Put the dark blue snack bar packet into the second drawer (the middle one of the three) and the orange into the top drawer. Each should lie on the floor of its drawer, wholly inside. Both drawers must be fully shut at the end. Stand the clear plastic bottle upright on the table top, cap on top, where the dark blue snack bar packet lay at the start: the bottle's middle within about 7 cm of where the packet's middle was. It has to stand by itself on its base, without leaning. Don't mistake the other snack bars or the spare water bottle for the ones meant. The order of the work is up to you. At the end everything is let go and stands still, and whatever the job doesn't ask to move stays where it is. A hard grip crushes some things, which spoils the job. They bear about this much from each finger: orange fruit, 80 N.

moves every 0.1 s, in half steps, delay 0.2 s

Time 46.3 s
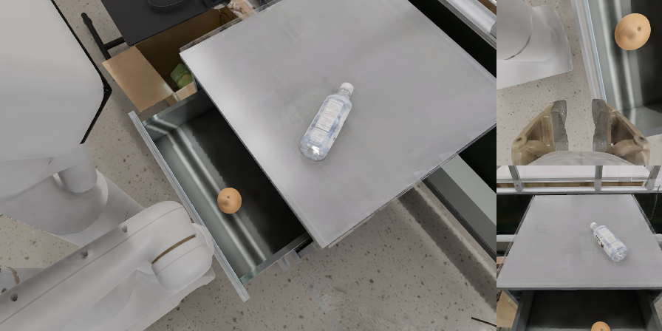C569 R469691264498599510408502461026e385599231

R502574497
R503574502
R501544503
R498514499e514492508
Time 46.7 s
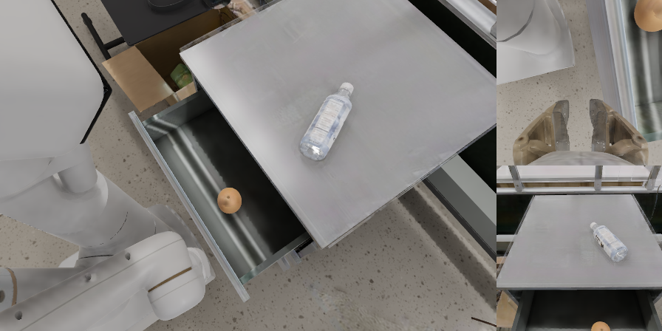C569 R469705260499599510407503462025e384599230

hold
hold
R512502507
R523502516
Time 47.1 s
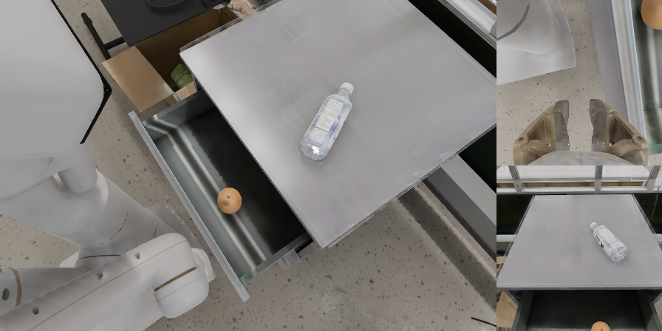C569 R468707260498599510407502462025e388598231

R529502522
R532502524
R546504533499494497522
R563506543502492492522
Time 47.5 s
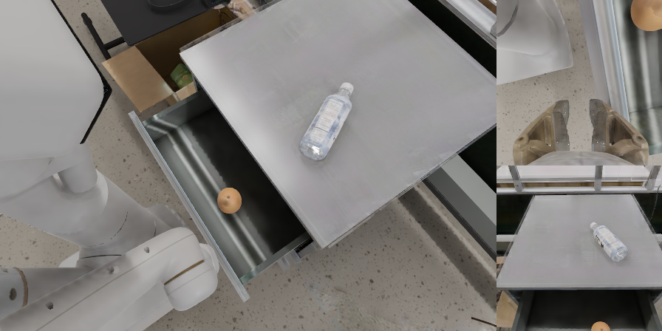C569 R473707263498600510407502462024e393596231

R581512559505488484540
R583518560503486483540
R583522560502486485540
R583522560504486486540
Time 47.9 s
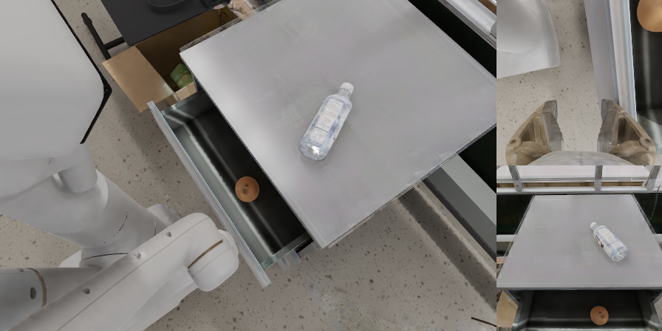C569 R485709271505599510410509457063e407594231

R567514551502490492538
R554506542502496497524
R545502534501498498509
R539502529
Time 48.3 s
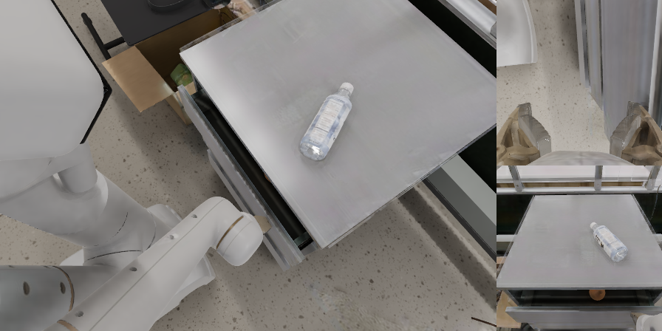C569 R502712282513598512415517450122e424592233

R522502518
R509500508
R508496510
R508496510
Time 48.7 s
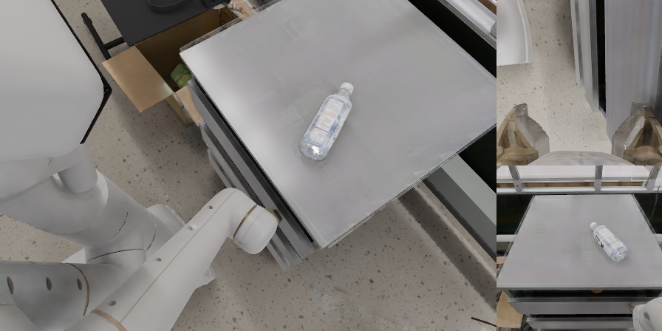C569 R505713285512599511415516450122e430592234

R508496510
R508496510
R508496510
R508496510
R508496510
R508496510
R508496510
R508496510
R508496510
R494468501503500499494
R481442493503502499494
R474412489504514498491
R475398491504522498494
R481382507507536497500
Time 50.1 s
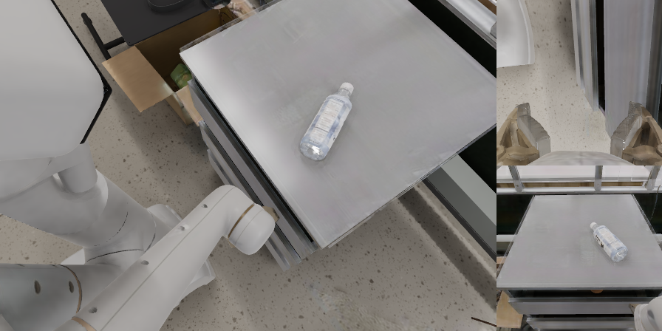C569 R502704284511599512413516453115e422592233

R485374517508546498500
R500374535510550499500
R516378547509554501500
R541400563510552504500
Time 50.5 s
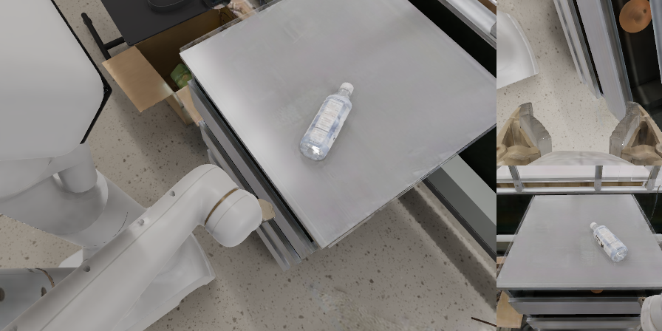C569 R499683287515598513404518478111e411593231

R559418576511550505500
R575446584510544506500
R584462589509538508500
R582478584506534509500
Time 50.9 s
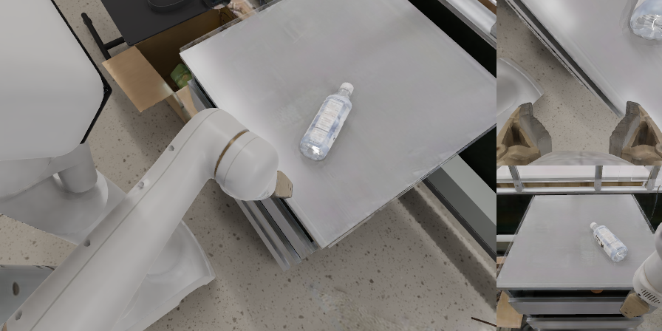C569 R510661302519597514404516522111e424592234

R577482578507530507500
R565486566506526506500
R559488557506522506500
R534496533502512504500
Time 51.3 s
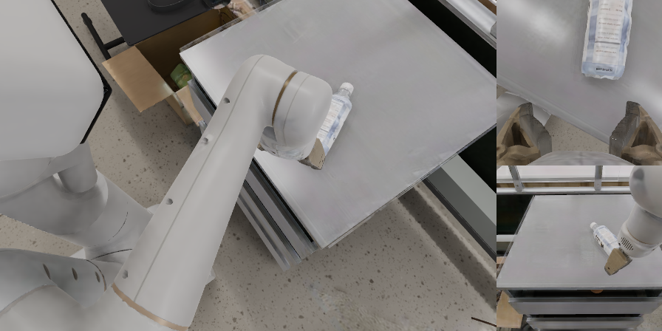C569 R525656317519597514411510545111e445592240

R513502510
hold
hold
hold
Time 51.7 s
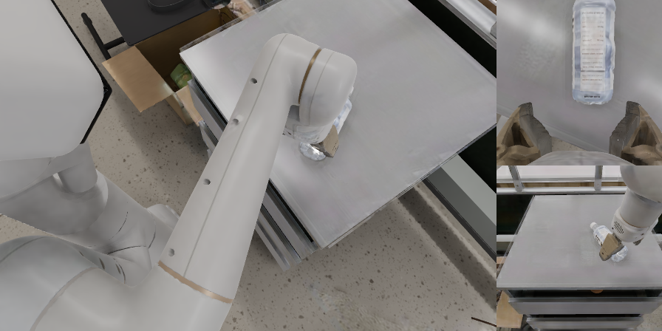C569 R529655321518597514413509549111e457594245

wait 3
R521506523499500506500
R544514546496500514500
R560526570496498518500
R564528575495498520500
R555542567494498517500
R545556556496498514500
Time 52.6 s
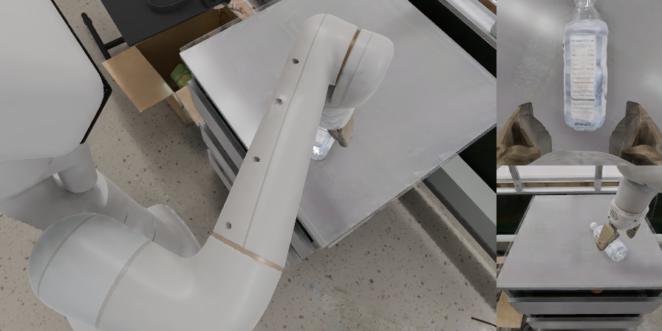C569 R540657332507599511413501549111e471597253

R523562531498500508486
R508564514498500503486
R500538504499500502460
R497512501499500502460
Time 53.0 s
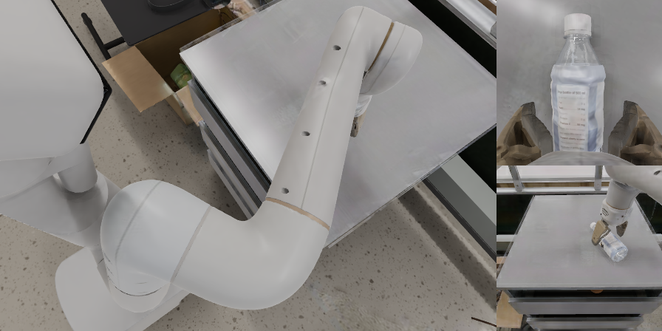C569 R546668339501600509413497549099e483601262

R497500501500500500460e490490505
R499500502502498501460e490488505
R499500502500498500460
R499500502500500500460
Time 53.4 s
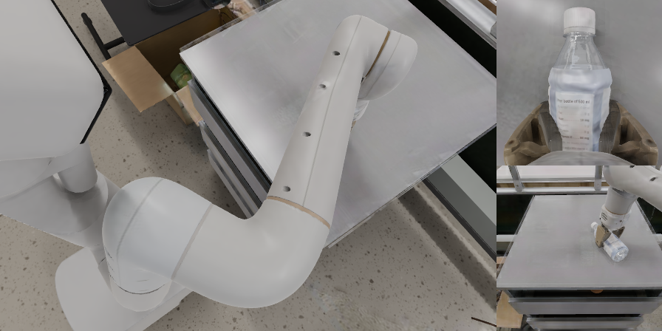C569 R546670339501600509413496549061e483601263

R497470498507500497460
R495440497511500493490
R493418493527502484490
R486416492537502478490
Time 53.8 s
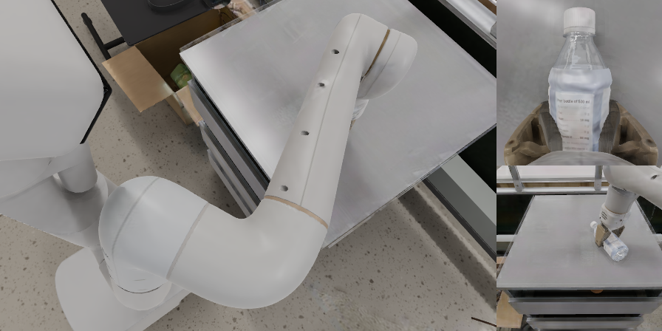C569 R545665339503599512413496549061e479599260

R489444484523502486490
R495478490508500495490
hold
hold
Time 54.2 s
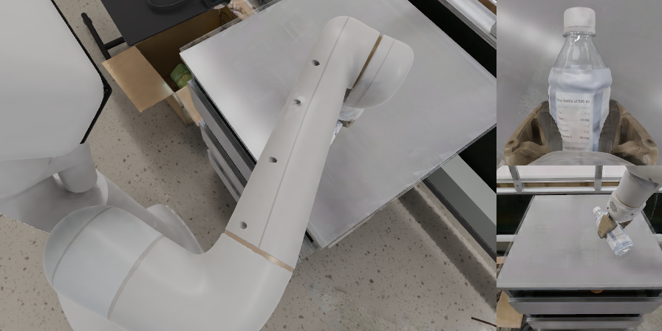C569 R543654338512595528413497549061e470596252

hold
R493492507514490499490
R485484517528482496490
R482478515536478494490
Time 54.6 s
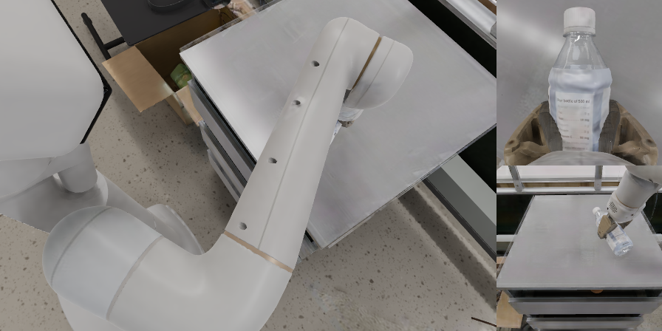C569 R543654339511594532411495545061e468596250

R478478517541476495490
R474476519545476495490
R470476522551474494490
R464480525554476493490
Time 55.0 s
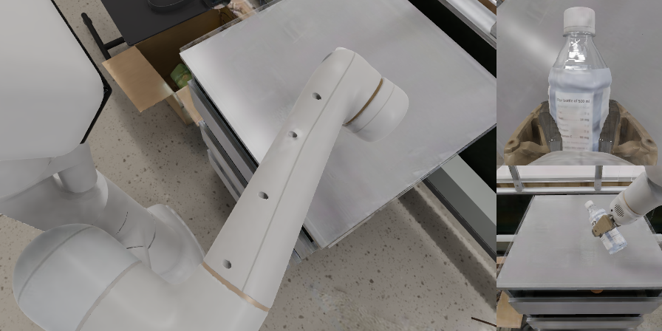C569 R537649345506579560404488525061e461596244

R461484525553478495490
R453486527554482493490
R449486530555484494490
R438490532557488495490
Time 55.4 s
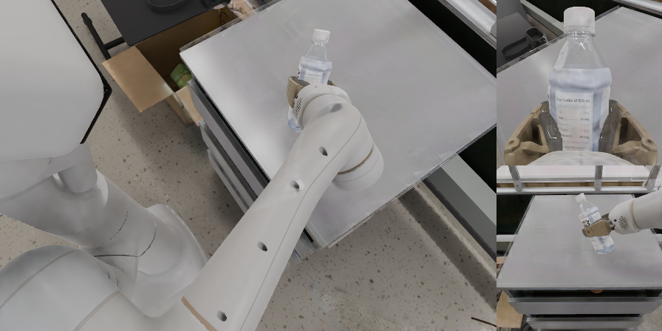C569 R529644352497554584401489503061e456598237

R433494536559492496490
R426502537558496498490
R423504537558498501490
R450522521538498503490
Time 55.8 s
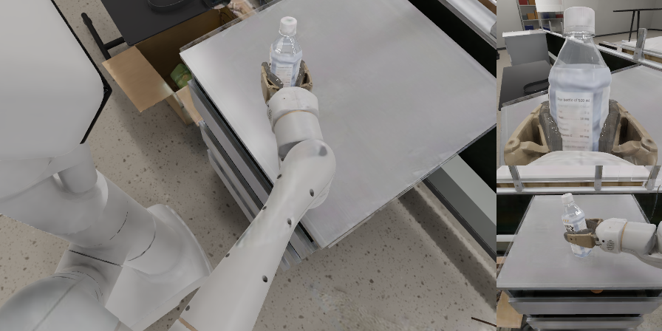C569 R515640361490515598400498490061e457607228

R479540504519498507490
R500544500507502504490
R500540500
R503524499
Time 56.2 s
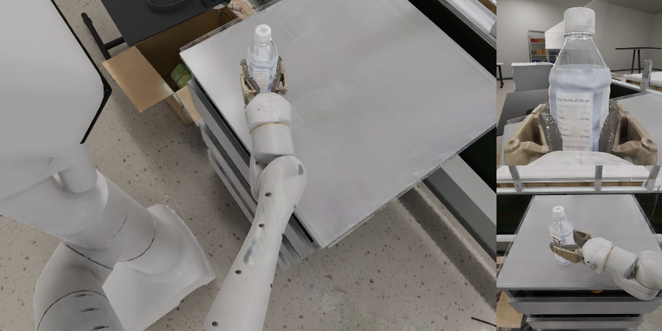C569 R505646366489492599401501489060e468625217

R501512498
R500506500
R500506500
R500506500
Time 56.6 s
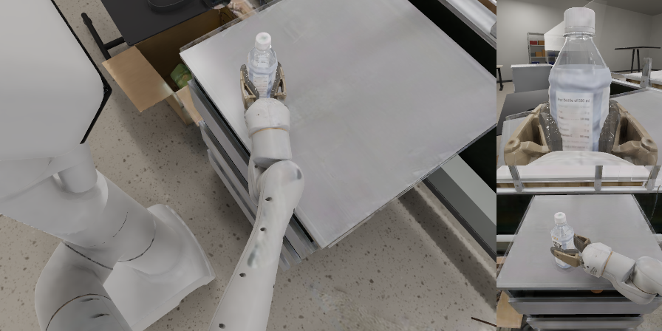C569 R505648365489491599401500489060e471629215

R502506501
R502504501
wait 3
R500500500500500500540
R500500500500500500540
R500500500500500500540
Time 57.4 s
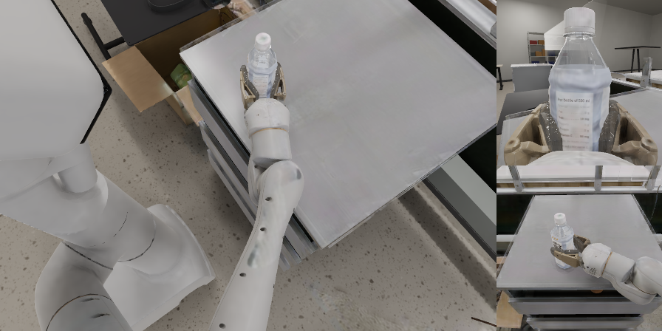C569 R505649365489491599401500489063e471629215

R500498500500500500540
R503502472500500500525
R507504443500500500513
R512504427
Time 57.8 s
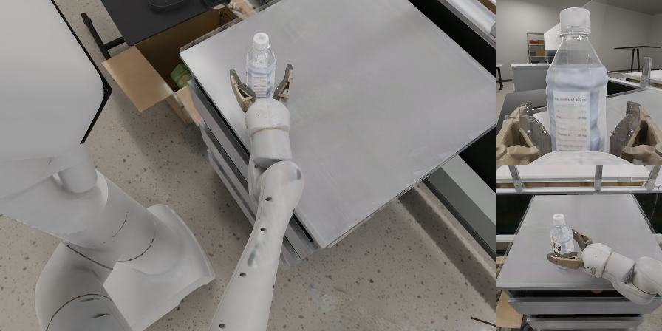C569 R505649364489491599401500489123e468628214

R510502426
R510488426
R512474427
R510456438
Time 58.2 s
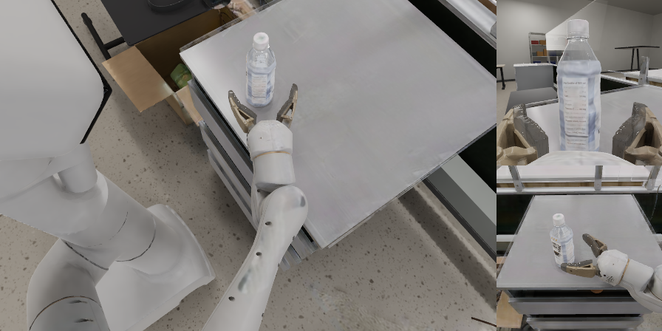C569 R507649350489491599401500489125e459625210

R510446445
R506464468
R502488489
hold
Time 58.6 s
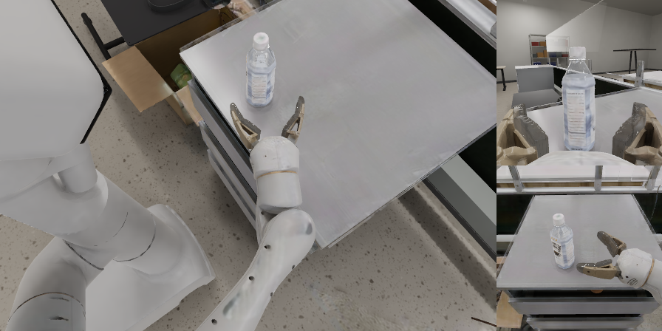C569 R508641340489491599401500489125e450621209

hold
hold
hold
hold
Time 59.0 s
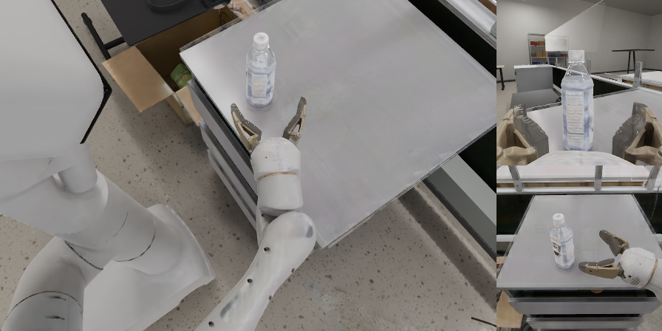C569 R509641339490491599401500490125e448621209

hold
hold
hold
hold
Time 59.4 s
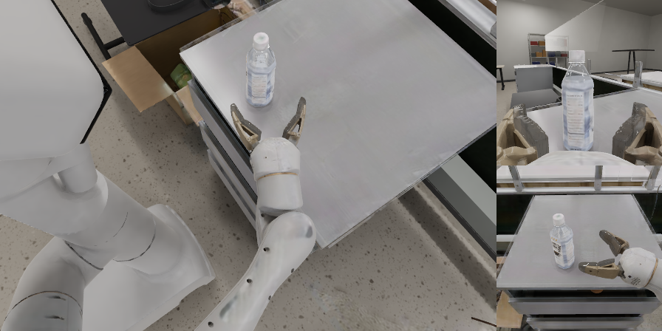C569 R508641339490491599401500490125e448620209

hold
hold
hold
hold
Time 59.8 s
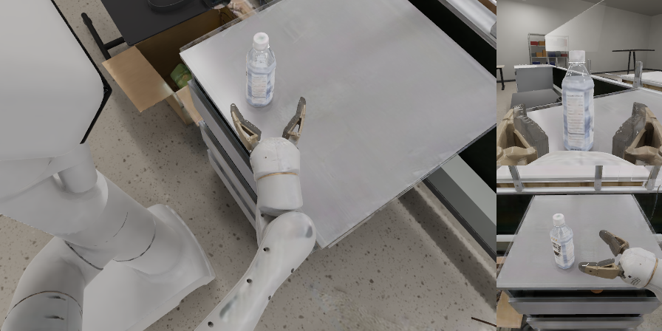C569 R508641339490491599401500490125e448620209

done
